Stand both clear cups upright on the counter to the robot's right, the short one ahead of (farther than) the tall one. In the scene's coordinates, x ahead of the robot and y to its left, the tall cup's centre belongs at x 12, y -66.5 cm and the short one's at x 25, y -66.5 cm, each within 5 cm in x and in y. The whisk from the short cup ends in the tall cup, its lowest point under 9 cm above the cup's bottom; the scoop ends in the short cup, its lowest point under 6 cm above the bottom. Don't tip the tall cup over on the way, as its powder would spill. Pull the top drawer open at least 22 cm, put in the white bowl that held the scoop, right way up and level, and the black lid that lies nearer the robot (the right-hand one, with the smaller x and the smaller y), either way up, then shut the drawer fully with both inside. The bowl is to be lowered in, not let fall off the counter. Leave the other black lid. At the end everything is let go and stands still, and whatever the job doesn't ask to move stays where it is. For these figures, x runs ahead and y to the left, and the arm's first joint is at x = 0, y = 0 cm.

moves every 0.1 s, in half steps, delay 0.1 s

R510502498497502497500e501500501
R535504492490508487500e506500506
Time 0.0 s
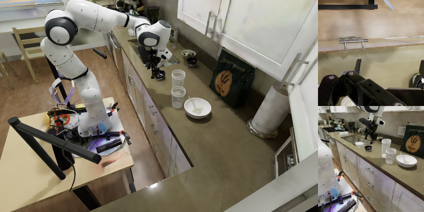C543 R483658497474595514470478593087e392563446

R573508488481516473500e510500510
R613506484471526458500e519498515
R643496491468532444500e524498521
R663480508471534435500e530498526
R670464529479532430500e533500529
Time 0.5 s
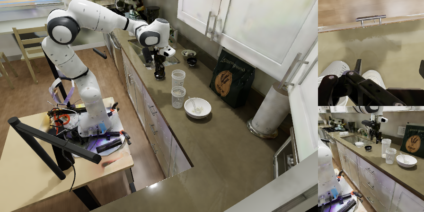C543 R500659494498600503478497597087e394563447

R665448551489526428500e537500531
R649440567499520432500e536500529
R623440575505514441500e534500528
R596448571509510453500e530502524
R566460553508506469500e524502518
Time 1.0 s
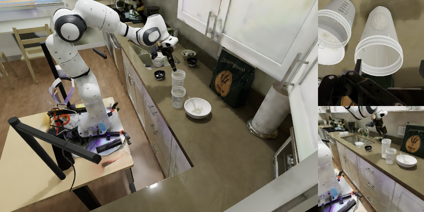C543 R526651505541591497492507599087e398563451

R543474531504506482500e519502512
R527484512501504490500
R520488503500504494500
R516490501
R514490500
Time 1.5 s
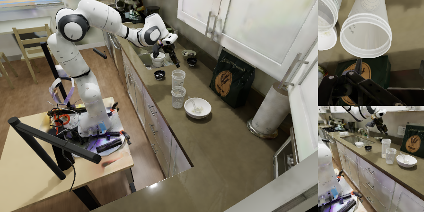C543 R531648510549587499494505600087e400563453

R514492500
R513494501
R507498501
R504500501
hold
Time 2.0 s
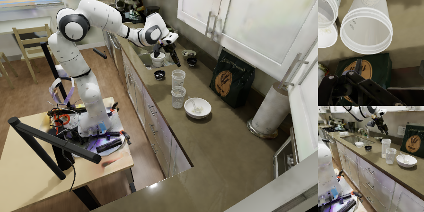C543 R533647510550586498495505600087e401563453

hold
hold
hold
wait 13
R499512499500500500476
R499526499500500500476
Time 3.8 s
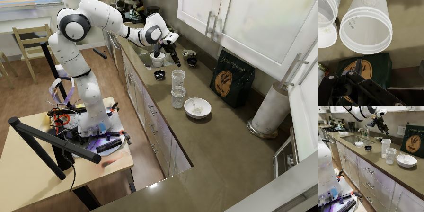C543 R533647510550586498495505600085e402563453

R499550499500500500460
R500572500501500501460
R503578503503500500468
R504574507504498499477
R504560507504498499487
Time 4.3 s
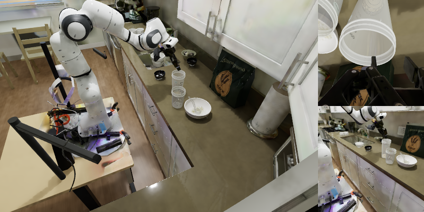C543 R533655509550587496496507600042e404563454

R503548508
R502532507
R502520507
R502512507
R502508507
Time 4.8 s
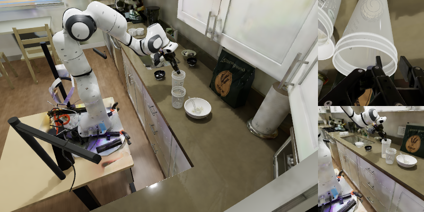C543 R533661509549587496496507600034e407564455

R502508507504500499466
R501508504504500499466
R500508503503500500468
R501504501500500500478
R500502500500500500487
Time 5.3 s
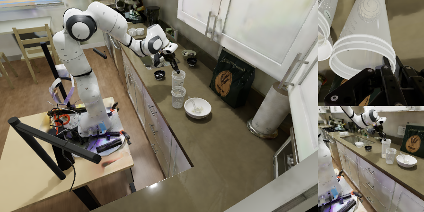C543 R533662510550587498495505600008e407564455

R500500500500500500492
R500500500500500500492
R500500500500500500492
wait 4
R500484500
R500468500
R500432500
R500398500
R499364499
R492344500
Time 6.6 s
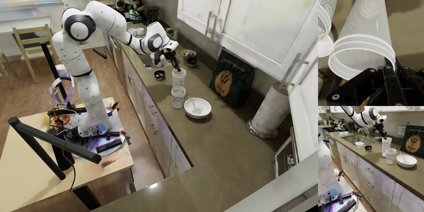C543 R535654509551586498497504600008e404564454

R489336503
R486338503499494504492
R487342504499494504492
R489346503497494506492
R490354504499494507492
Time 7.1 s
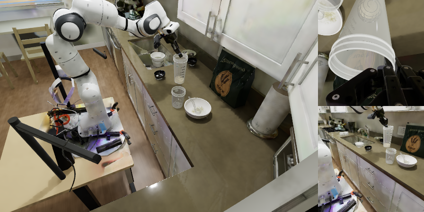C543 R534629509553585497498505600008e397563452

R492360506499494507492
R492386509499492507492
R492410509499492507492
R492444509500492508492
R493468510500492508492
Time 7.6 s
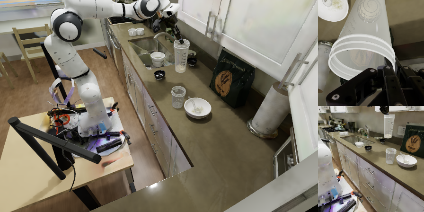C543 R534608509553585496499505600008e396563451

R493484510500492508492
R496490510502492507492
R495490511502492507492
R494488509500492506492
R496488507500494506492
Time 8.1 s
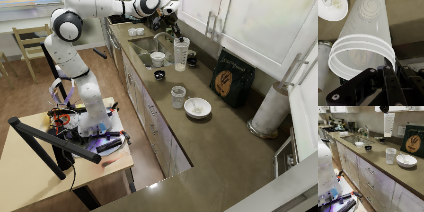C543 R534606509552586497497505600008e396563451

R499490504
R501496501
hold
hold
hold
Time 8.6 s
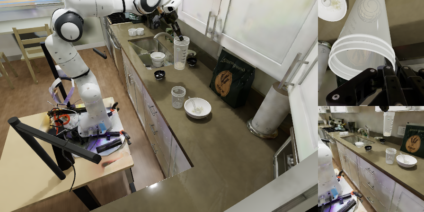C543 R533604510550587498495505600008e397563451

hold
hold
hold
R517506471501510501492e506500500
R566530389506534506492e533500504
R628568262513570510492e571504505
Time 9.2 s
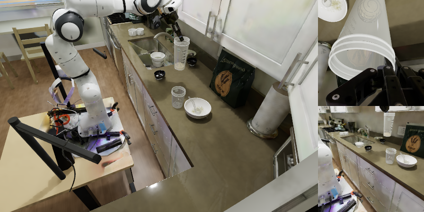C543 R534605508549587498497505600008e399563451

R617562288511564508492e567504506
R640594178513590510492e600510503
R596568278510568504492e578510503
R590598149510600504492e604520487
R560572243508576500492e580516489
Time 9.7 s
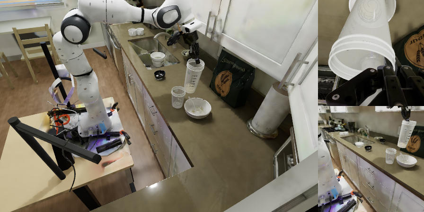C543 R554619458538591482540501592008e410564450

R527604097507610501492e606528466
R511576201504584499492e582524473
R506550302503558497492e559518479
R456572201499584499492e577530458
R463552280499570496492e558524467
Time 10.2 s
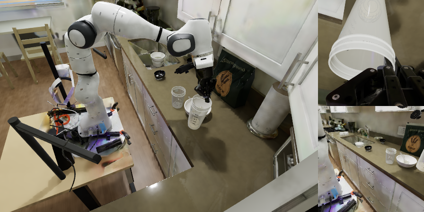C543 R556634399522592469580502560008e424568445

R377584121492604500492e578542434
R400564213492580500492e561534445
R434544310493554499492e545526463
R376550260487572499492e550536446
R306554211482592499492e551546427
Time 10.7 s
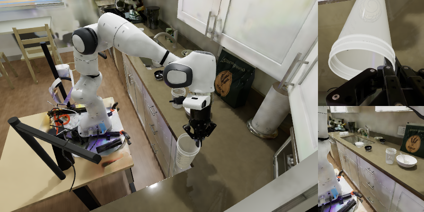C543 R536646345502591459599505515008e434573435

R325546249486578500492e541540434
R379532329489550500492e530530451
R388526360487548499492e528530454
R412520395487542499492e522526463
R430516418490534499492e517522471
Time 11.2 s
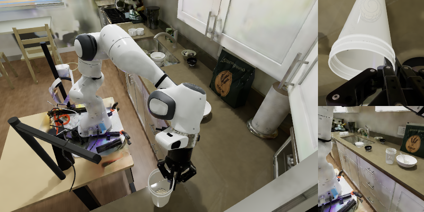C543 R507652308483588455597506476008e439578427

R454512447493522499492
R481508473497514497492
R496506490497508497492
R497504492499508496492
R494506494499508496492
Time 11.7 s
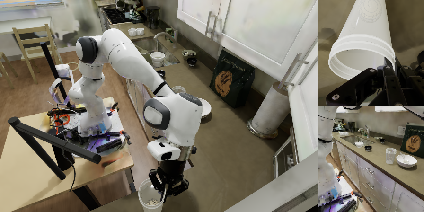C543 R502653302480586454595506470008e440580425

R494506494500506497492
R494506494
R496504496
hold
hold
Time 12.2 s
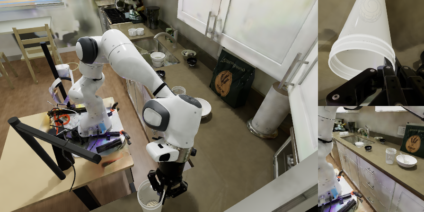C543 R500653301479586454594505467008e441580424

R504500501
R504500501
hold
hold
hold
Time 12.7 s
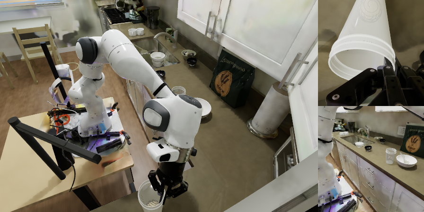C543 R501654301479587455594505467008e441581424

hold
R499516501
R499532501
R500544500
R500552500
R499548501
R497542503
R497526503
